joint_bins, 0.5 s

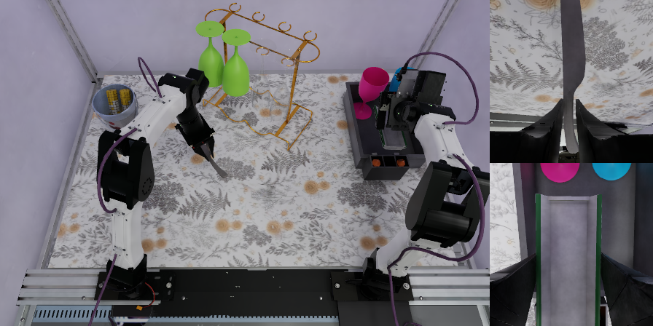R joints -14 96 74 -26 -9 -8, 427 -392 150, 69 -2 -72, -3 -100 -1, 64. L joints -19 120 106 -76 10 -49, 345 128 104, -3 -16 -99, 50 -85 12, 13. Camera -173 11 945, 50 1 -86, 1 -100 -1

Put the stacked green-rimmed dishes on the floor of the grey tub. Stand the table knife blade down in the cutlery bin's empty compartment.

121 144 123 151 124 122 139 115 109 103 133 149 53 0
